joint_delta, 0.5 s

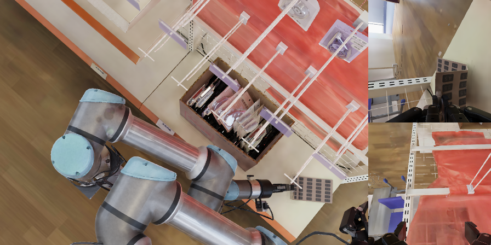R joints 11 -149 128 -85 -35 -68, 371 -368 1088, 83 0 -55, 2 100 3, 88. L joints 18 26 56 -232 -66 -103, 442 -296 242, 63 -64 -45, -32 32 -89, 8. Camera 98 -19 2134, 14 12 -98, 66 -75 0

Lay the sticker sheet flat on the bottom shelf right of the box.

L482487651524470428492
